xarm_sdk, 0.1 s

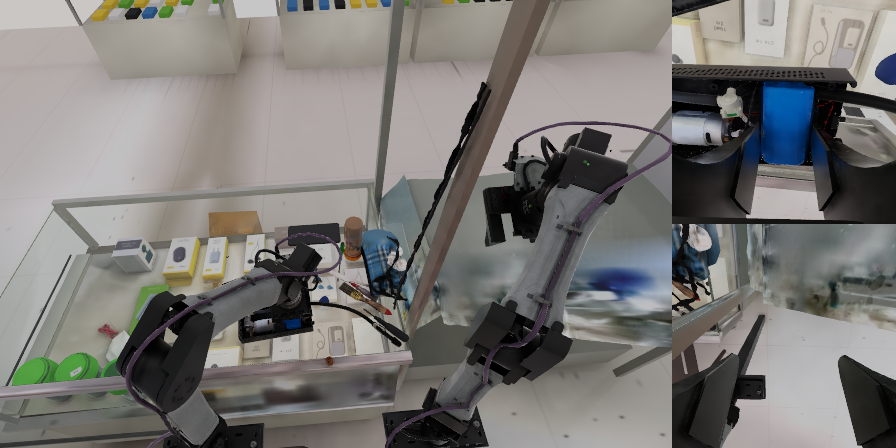R 273 -398 302, 47 2 -88, 2 -100 -1, 87. L 268 64 34, 32 6 -95, 10 -99 -2, 42. Camera -118 -30 861, 63 -3 -77, -8 -100 -2
right.set_servo_cartesian([273.5, -398.1, 302.3, -179.3, -27.8, 0.5])
right.set_gripper_position(850)
left.set_servo_cartesian([267.7, 64.0, 34.4, -178.6, -19.0, 5.5])
left.set_gripper_position(410)

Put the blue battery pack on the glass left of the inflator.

right.set_servo_cartesian([273.4, -398.0, 302.3, -179.2, -27.8, 0.5])
left.set_servo_cartesian([270.7, 61.3, 36.2, -179.8, -19.3, 5.7])
left.set_gripper_position(0)
